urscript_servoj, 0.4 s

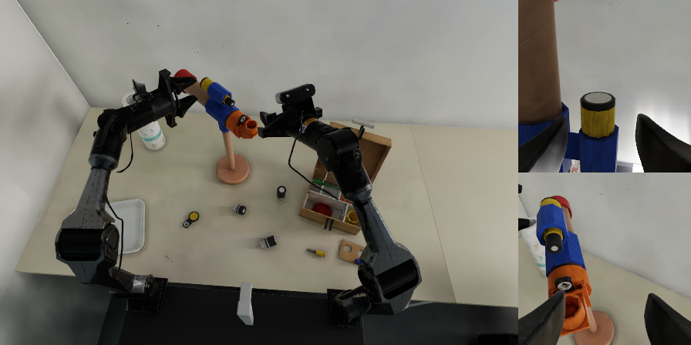R joints 30 88 -104 11 48 -2, 386 -54 452, 71 53 -46, 54 -83 -13, 59. L joints 2 91 -89 -71 45 -17, 461 173 434, 75 -63 -21, 18 -11 98, 51. Camera -97 -41 1021, 48 2 -88, 6 -100 1
servoj([0.5196, 1.5446, -1.8197, 0.2005, 0.8413, -0.0404]) # right
rq_move(105) # right
servoj([0.0417, 1.5952, -1.5557, -1.2473, 0.7917, -0.3015]) # left
rq_move(125) # left

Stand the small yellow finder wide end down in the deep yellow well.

servoj([0.5850, 1.6785, -1.9125, 0.3470, 0.7123, -0.2795]) # right
rq_move(103) # right
servoj([0.0419, 1.5953, -1.5566, -1.2480, 0.7986, -0.3025]) # left
rq_move(127) # left
